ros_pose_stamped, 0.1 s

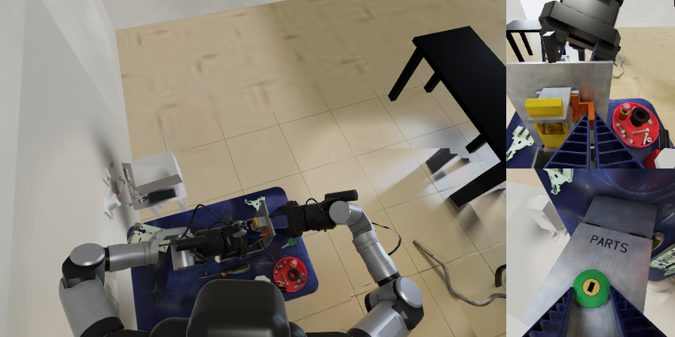R 416 -112 195, 12 74 -66, -91 -19 -38, 46. L 367 -78 199, 26 -90 -34, -96 -28 2, 7. Camera 73 -40 1272, 46 0 -89, 1 -100 1
right_pose: {position: {x: 0.4158, y: -0.1123, z: 0.1954}, orientation: {x: -0.749, y: 0.517, z: 0.177, w: 0.374}}
right_gripper: {position: 0.0459}
left_pose: {position: {x: 0.3670, y: -0.0784, z: 0.1994}, orientation: {x: 0.659, y: -0.487, z: 0.455, w: 0.350}}
left_gripper: {position: 0.0066}

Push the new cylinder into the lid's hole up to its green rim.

right_pose: {position: {x: 0.4099, y: -0.1097, z: 0.1953}, orientation: {x: -0.750, y: 0.514, z: 0.182, w: 0.374}}
right_gripper: {position: 0.0010}
left_pose: {position: {x: 0.3729, y: -0.0761, z: 0.1993}, orientation: {x: 0.659, y: -0.487, z: 0.455, w: 0.349}}
left_gripper: {position: 0.0000}
